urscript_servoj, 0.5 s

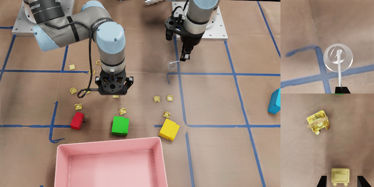R joints 116 -68 114 -136 -90 25, 423 -25 31, -1 0 -100, 1 -100 0, 35. L joints -89 -76 -145 -49 90 102, 293 244 78, 0 0 -100, -98 20 0, 2. Camera 866 16 804, -49 6 -87, 2 100 6
servoj([2.0169, -1.1848, 1.9849, -2.3731, -1.5759, 0.4377]) # right
rq_move(152) # right
servoj([-1.5604, -1.3187, -2.5297, -0.8606, 1.5744, 1.7840]) # left
rq_move(250) # left

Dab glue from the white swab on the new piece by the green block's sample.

servoj([2.0164, -1.2005, 1.9808, -2.3574, -1.5759, 0.4372]) # right
rq_move(151) # right
servoj([-1.5604, -1.2989, -2.5174, -0.8934, 1.5744, 1.7838]) # left
rq_move(255) # left
